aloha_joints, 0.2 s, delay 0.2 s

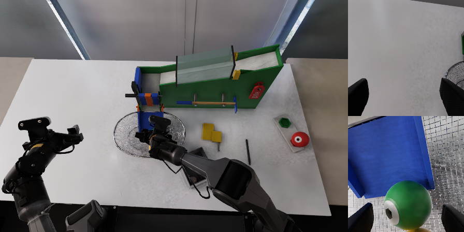R joints 63 126 -91 -34 36 93, 322 119 60, 50 19 -84, -9 -96 -27, 75. L joints 36 49 -41 -30 44 36, 243 391 266, 75 17 -64, 22 -97 0, 81. Camera 3 0 875, 46 5 -89, 6 -100 -2
[0.633, 0.859, -0.717, -0.523, 0.764, 0.627, 0.81, 1.093, 2.192, -1.581, -0.593, 0.634, 1.630, 0.75]

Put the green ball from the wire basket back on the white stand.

[0.633, 0.859, -0.717, -0.523, 0.764, 0.627, 0.81, 1.071, 2.237, -1.604, -0.602, 0.586, 1.644, 0.75]
